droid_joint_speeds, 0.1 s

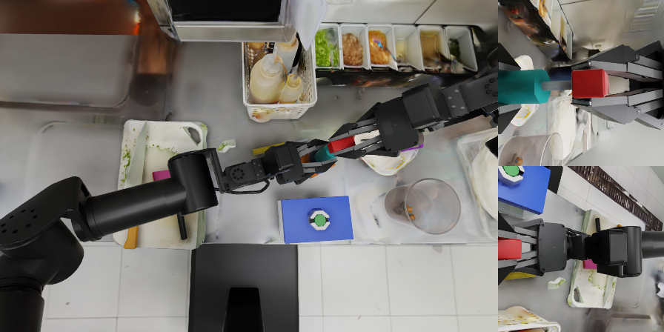R joints -66 -70 70 -109 -38 15 72, 396 -183 261, -17 69 -70, 97 25 1, 20. L joints -49 26 -88 -94 49 -5 -1, 396 -186 170, 27 -95 -14, -96 -27 0, 30. Camera 293 -6 707, 14 -1 -99, 0 -100 1

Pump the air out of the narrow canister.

[0.02, 0.02, 0.01, 0.01, 0.01, 0.00, -0.02, 0.86, 0.00, 0.00, 0.00, 0.00, 0.00, 0.00, 0.00, 0.83]
